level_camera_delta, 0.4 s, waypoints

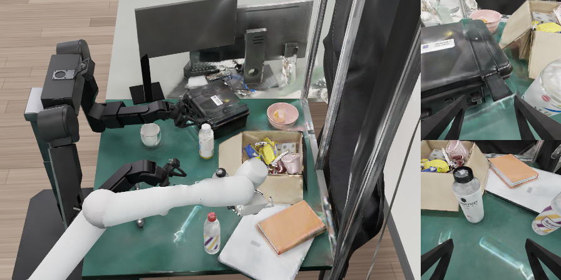R -103 1580 1283, 85 53 4, 5 0 -100, 90. L -72 1633 1707, 87 46 16, 18 -1 -98, 60. Camera 1769, 0 72 69, 100 0 0

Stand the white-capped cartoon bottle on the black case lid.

R500500500500500500501 L492503445500516491521
